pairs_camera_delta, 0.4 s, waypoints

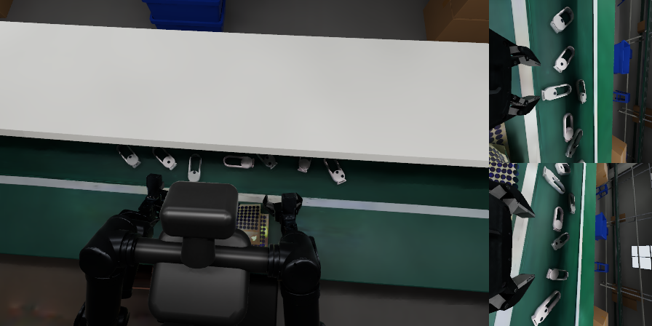R 141 122 1169, -7 -60 80, 100 -7 4, 107. L -302 97 1220, 17 -42 89, 98 15 -12, 66. Camera 1311, -2 -30 -95

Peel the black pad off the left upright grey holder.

L: position x=-29 y=-80 z=+51 rotation rx=-24.6 ry=-5.2 rz=-6.7 grip=-41
